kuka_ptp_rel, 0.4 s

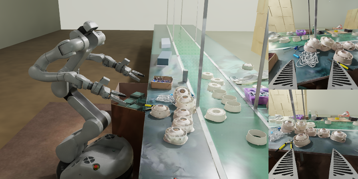R joints -114 -10 16 -160 11 -30 20, 362 -179 161, 85 33 -42, 36 -93 -1, 119. L joints 129 -4 -8 -164 -5 17 -5, 337 265 184, 93 1 -37, 2 -100 0, 119. Camera 970 -1673 824, -32 88 -34, 94 34 0

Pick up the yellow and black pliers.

R: PTP_REL {A1 9.70, A2 -7.17, A3 -3.86, A4 3.27, A5 -0.14, A6 -6.84, A7 2.20}
R: GRIP(118.6)
